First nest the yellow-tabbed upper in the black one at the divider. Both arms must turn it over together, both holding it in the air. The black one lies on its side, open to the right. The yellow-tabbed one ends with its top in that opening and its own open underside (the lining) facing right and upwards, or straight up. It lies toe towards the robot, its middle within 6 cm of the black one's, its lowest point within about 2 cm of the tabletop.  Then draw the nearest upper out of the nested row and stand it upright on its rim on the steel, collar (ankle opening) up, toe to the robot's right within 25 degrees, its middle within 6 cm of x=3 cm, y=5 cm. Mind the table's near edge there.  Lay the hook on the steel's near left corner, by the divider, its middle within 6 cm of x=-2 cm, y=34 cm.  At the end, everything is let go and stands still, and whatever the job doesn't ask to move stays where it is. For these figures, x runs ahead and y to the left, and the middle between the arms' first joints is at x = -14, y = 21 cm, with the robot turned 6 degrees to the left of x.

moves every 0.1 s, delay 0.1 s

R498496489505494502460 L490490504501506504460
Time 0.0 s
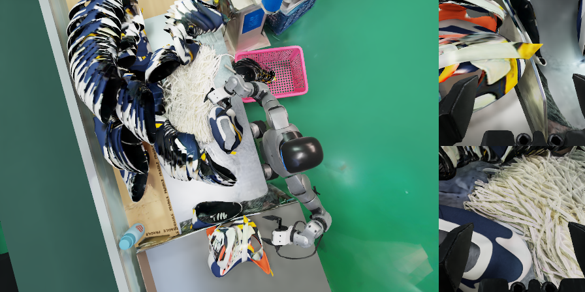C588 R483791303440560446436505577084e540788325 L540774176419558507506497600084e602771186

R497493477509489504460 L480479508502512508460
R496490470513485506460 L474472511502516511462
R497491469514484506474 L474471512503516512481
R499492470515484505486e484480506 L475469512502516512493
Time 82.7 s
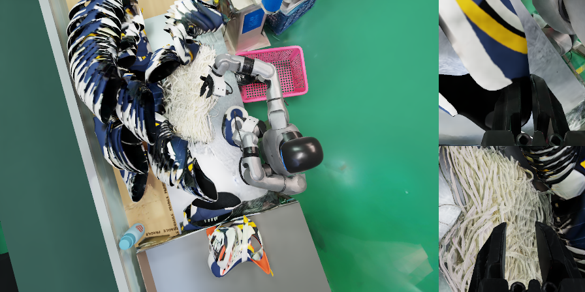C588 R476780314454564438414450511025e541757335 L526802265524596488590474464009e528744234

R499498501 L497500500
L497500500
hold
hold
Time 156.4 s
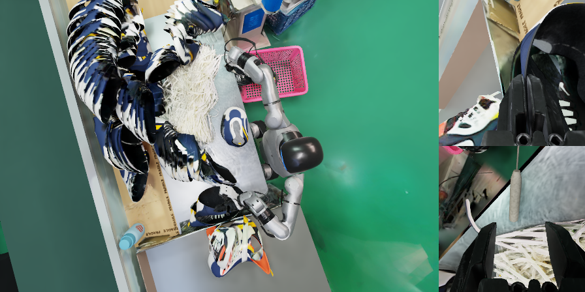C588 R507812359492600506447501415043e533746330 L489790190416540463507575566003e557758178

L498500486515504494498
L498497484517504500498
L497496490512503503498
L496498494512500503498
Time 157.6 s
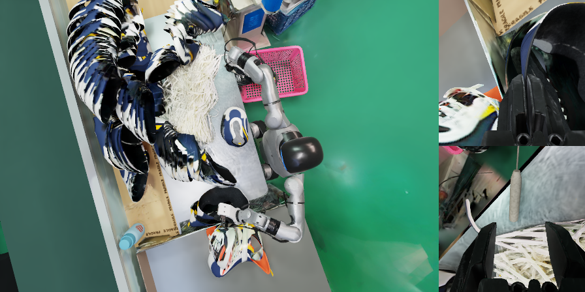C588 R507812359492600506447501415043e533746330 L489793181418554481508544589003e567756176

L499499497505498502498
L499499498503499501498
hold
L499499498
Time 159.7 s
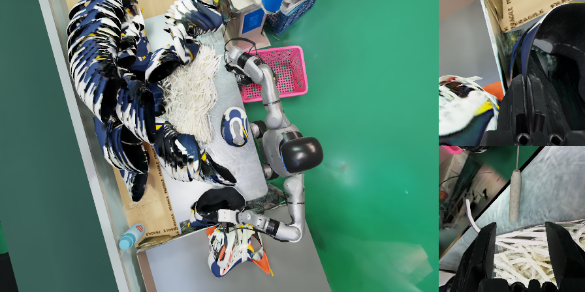C588 R507812359492600506447501415043e533746330 L488795177416550478494533594003e568758176

L500501502
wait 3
L500500501500501499514
L500500501500501499512
L500500500499500500508
L501500497
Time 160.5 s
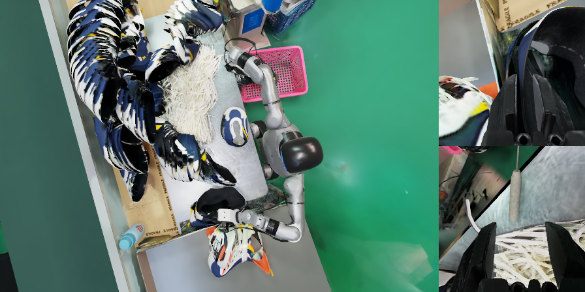C588 R507812359492600506447501415043e533746330 L488795178416550479496532595014e568758176

L500499497
L501500498
L501494499
L501489502
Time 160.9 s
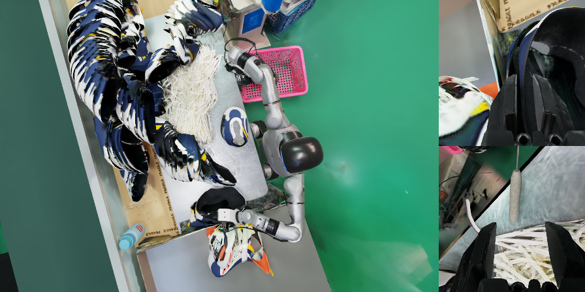C588 R507812359492600506447501415043e533746330 L488795178416550478495533594014e568758176

L501484505
L501482506
L501477504
L500472502
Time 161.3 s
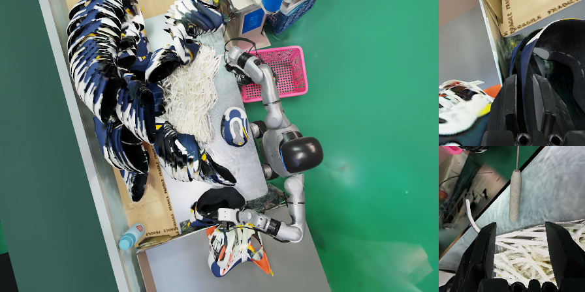C588 R507812359492600506447501415043e533746330 L488790179416550478495534594014e568756176

L500466498502502499500
L501463494505503498500
L505460486509506497500
L508460483513510496500
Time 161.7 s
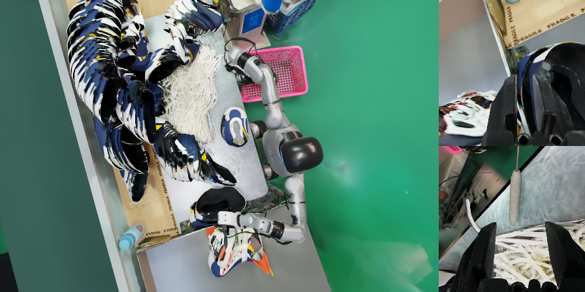C588 R507812359492600506447501415043e533746330 L488777179416551483499531595014e569752177

L510458479515512496500
L510457476515512496500
L507473482509507497500
L504491489504502497500
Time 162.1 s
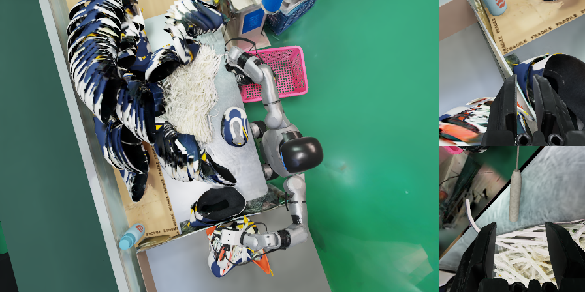C588 R507812359492600506447501415043e533746330 L490762173416555504514514598014e570748177

L502501497
hold
hold
hold
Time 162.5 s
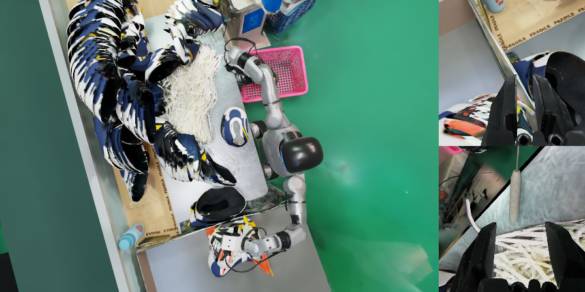C588 R507812359492600506447501415043e533746330 L491762171418556506515511598014e568748178

hold
hold
R500510502500502501493
R500518503500503501493
R499518504501502502495
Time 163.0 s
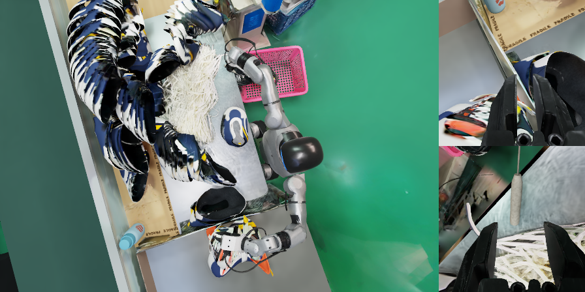C588 R508814359493600506446501416039e533747330 L491761171418556506515511598014e568748178

R497514504501502503500
R497513503
R498513501
R498507503
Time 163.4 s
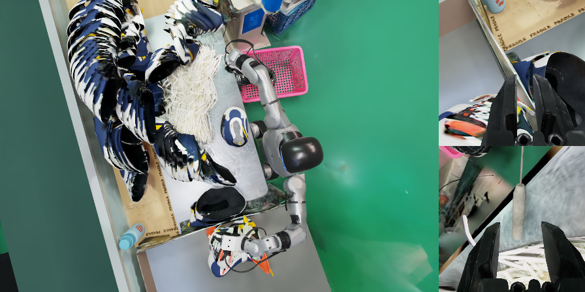C588 R508820360492600506445501417036e531750330 L491761171418556506515511598014e568748178

R499505503
R499505503
R499506502
R499506502
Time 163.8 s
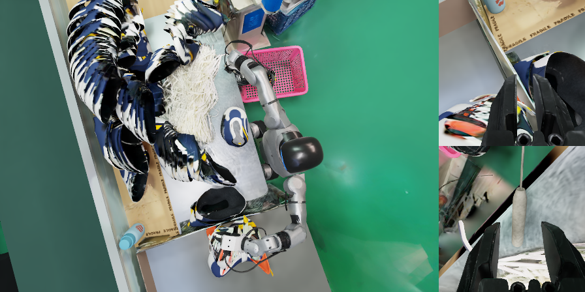C588 R507823360492599506445500417036e529752329 L491761171418556506515511598014e568748178

R499506503
R499505503
R500501503
R500499503
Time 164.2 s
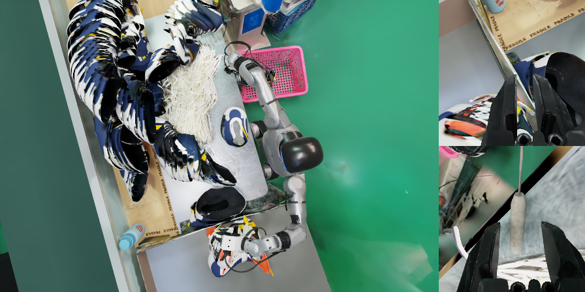C588 R507825360491599506445500417036e528754329 L491761171418556506515511598014e568748178

R501499502501501500464
R501499502500501500464
R501499502500500500478
R501499503501500500488
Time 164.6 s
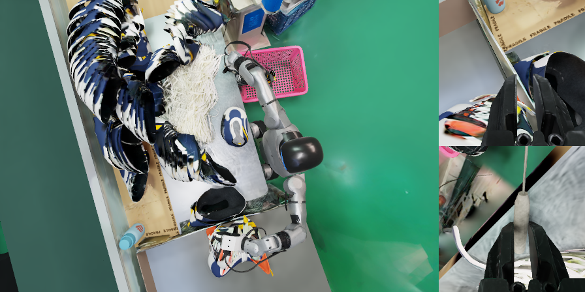C588 R506825360491599506445500417012e528754329 L491761171418556506515511598014e568748178

R501499501501500500488
R501500501500500500488
hold
hold
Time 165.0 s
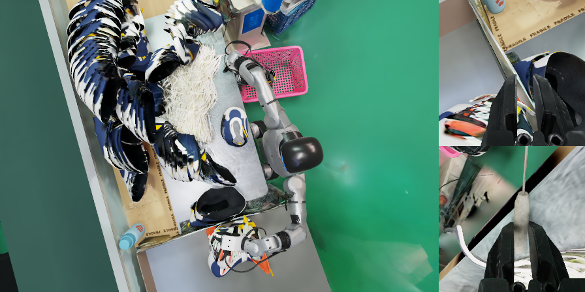C588 R507825360491599506444500417012e529753329 L491761171418556506515511598014e568748178

hold
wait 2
R494480491501500498490
R488460481501499496490
R489452471499496494490
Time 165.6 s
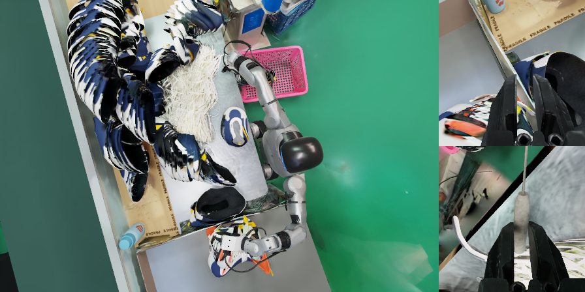C588 R504820359489599507444500417012e529751329 L491761171418556506515511598014e568748178

R496456469499494492490
R494468466498491494490
R489478462497488496490
R486486462497487498490
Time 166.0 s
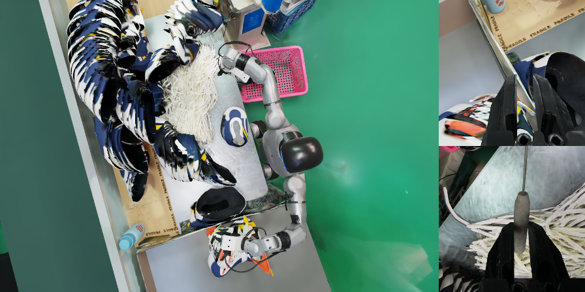C588 R501805350494600507449503414012e533744329 L491761171418556506515511598014e568748178

R482489459496486500490
R480491457495486501490
R478492455494485501490
R483494466495489502490
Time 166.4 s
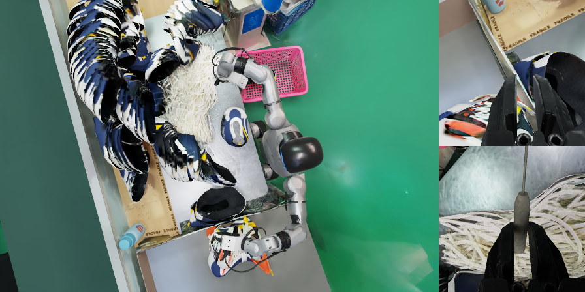C588 R496802338495600503461501408012e532743328 L491761171418556506515511598014e568748178

R484493466495488502490
R482491462495487503490
R478490455495484503490
R482487453496483503490
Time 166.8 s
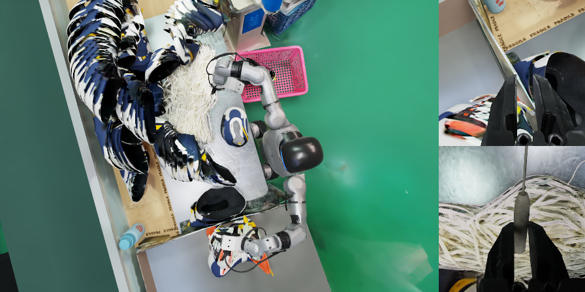C588 R491800328495600499473498404012e529742327 L491761171418556506515511598014e568748178

R485484452497482503490
R489484456497483503490
R493482456498483502490
R496480457499482502490
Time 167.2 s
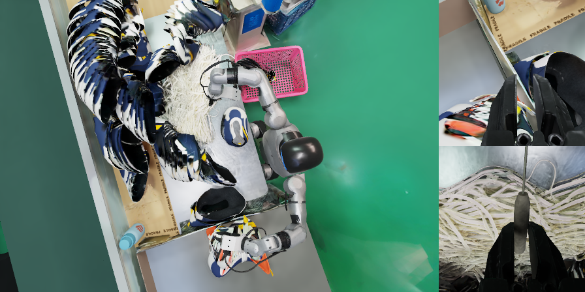C588 R487796315493600497491496400012e526741324 L491761171418556506515511598014e568748178

R498480459498483502490
R500481460499483502490
R501479457500481502490
R501480459499482502490
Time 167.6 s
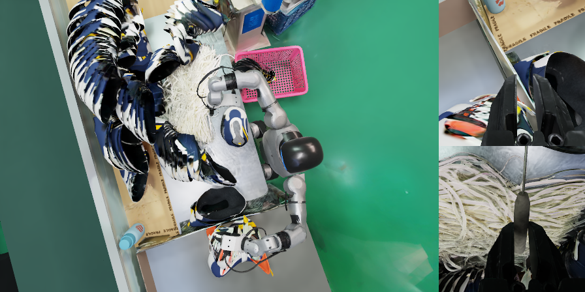C588 R487790304492600497509497400012e524739321 L491761171418556506515511598014e568748178

R504482459499483502490e490495489
R505482457499482502490e490495488
R505482456498482502490
R506484456497482502490
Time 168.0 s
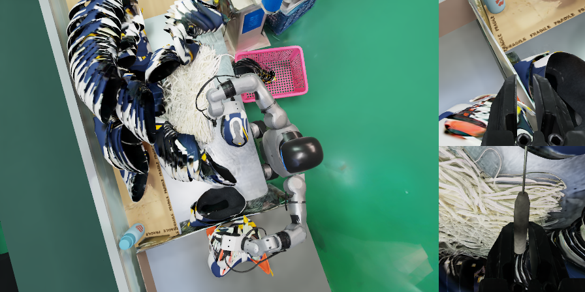C588 R488785292492600497528499404012e521736317 L491761171418556506515511598014e568748178

R509487455497482502490
R510489455497482502490
R512490455497482502490
R514490454497482501490
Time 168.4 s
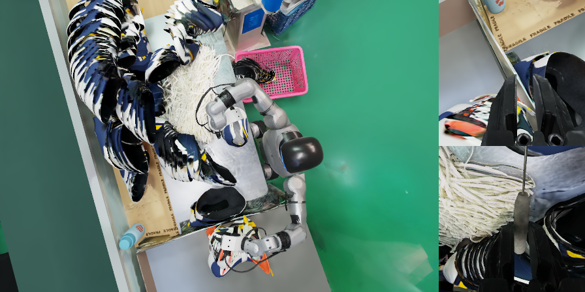C588 R491783279492600496545500411012e517734312 L491761171418556506515511598014e568748178

R515490456496483501490
R520492458496482500490
R524493459497481500490
R524493461497482500490
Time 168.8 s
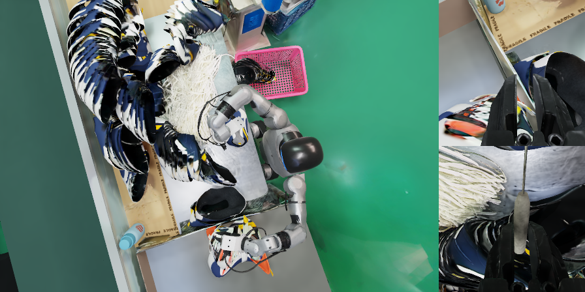C588 R495782267494600494560499420012e514733305 L491761171418556506515511598014e568748178

R527495463497483499490e493500481
R529496463498482499490e493501479
R529496465498483499490
R528499465498483500490
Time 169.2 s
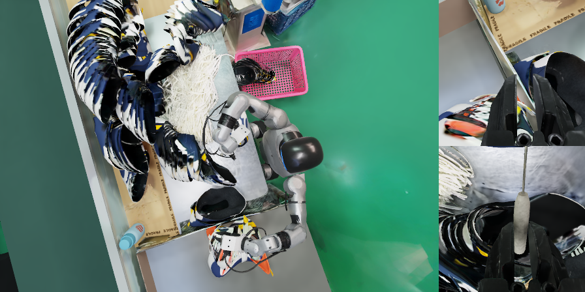C588 R504783256497600493574497433012e511732298 L491761171418556506515511598014e568748178

R527504465499482501490
R525505467499483502490
R523509469499484503490
R523512468499483503490
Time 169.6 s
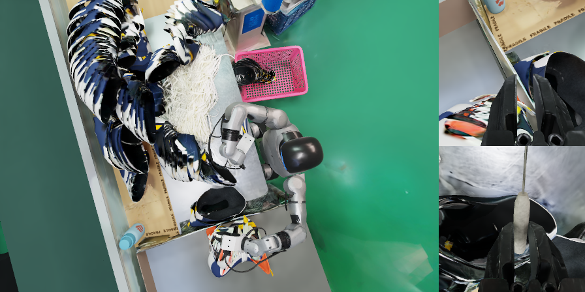C588 R512786246498600494585499448012e510733288 L491761171418556506515511598014e568748178

R522514468499483503490
R522514469498484502490
R524514470497485502490
R526514471497485501490
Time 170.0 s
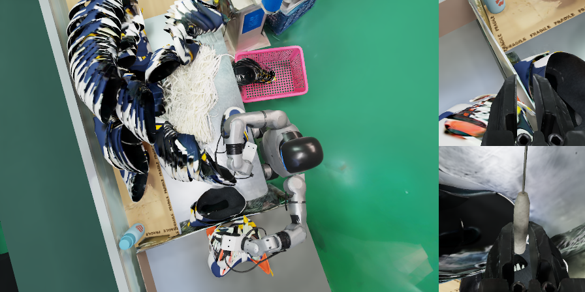C588 R519793237497600496594502465012e509737276 L491761171418556506515511598014e568748178

R528515472496485501490e503519472
R530515473495486500490e505521474
R531515474495486499490
R529516475495486499490
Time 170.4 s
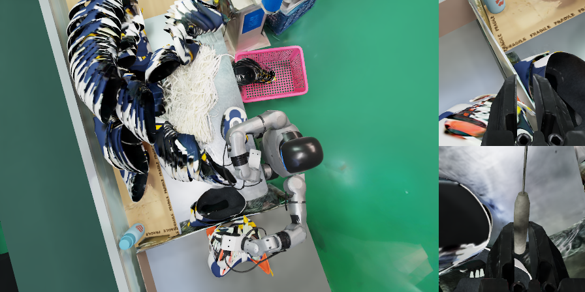C588 R529801229498600494598501481012e511745266 L491761171418556506515511598014e568748178

R528520477495487499490
R522516481495489499490
R516517485496492499490
R511518489497495499490
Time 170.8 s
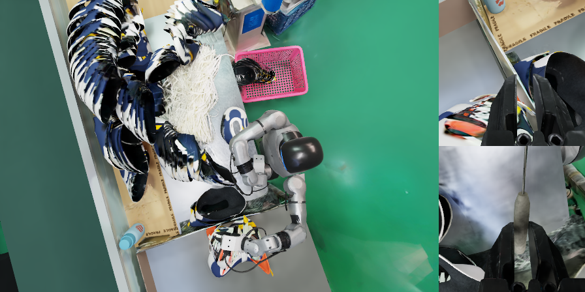C588 R537810223500600492600500494012e514752259 L491761171418556506515511598014e568748178

R509519492498495500490
R506510494498496500490
R505507495497497500490
R505507496498497499490
